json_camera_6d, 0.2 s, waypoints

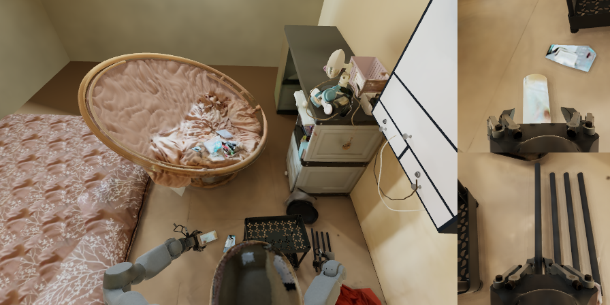R 504 632 1397, 6 28 96, 99 9 -8, 12. L -151 521 1458, 43 15 89, 35 88 -32, 76. Camera 1489, 0 -69 -73
{"right": {"position": [0.504, 0.632, 1.397], "rotation": [0.111, -0.956, 0.273, 0.992, 0.091, -0.084], "gripper": 0.012}, "left": {"position": [-0.151, 0.521, 1.458], "rotation": [0.832, -0.446, -0.329, 0.346, 0.882, -0.320], "gripper": 0.076}}

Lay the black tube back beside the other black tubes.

{"right": {"position": [0.504, 0.642, 1.407], "rotation": [0.110, -0.956, 0.272, 0.992, 0.090, -0.084], "gripper": 0.000}, "left": {"position": [-0.130, 0.526, 1.499], "rotation": [0.826, -0.457, -0.332, 0.352, 0.876, -0.331], "gripper": 0.077}}
